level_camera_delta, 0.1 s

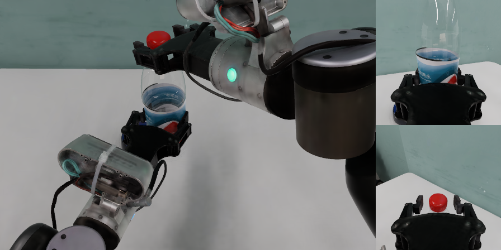R -41 257 387, -57 30 77, 80 0 59, 54. L -50 394 384, 32 7 94, 95 0 -32, 55. Camera 583, -2 73 68, 100 3 0

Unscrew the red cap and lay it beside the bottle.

R496501505500500500459 L500500500500500500459
